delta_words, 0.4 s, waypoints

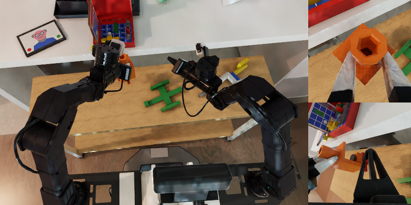R 61 674 452, -67 22 71, 57 77 30, 0. L -115 687 441, 24 62 74, 95 3 -32, 32. Camera 705, 0 93 38, 100 0 0

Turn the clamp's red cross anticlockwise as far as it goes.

R right 4 down 39 near 23 tipaway 10 cw 4 tipright 17 L right 113 up 9 away 32 tipnear 1 cw 20 tipright 1 close 32
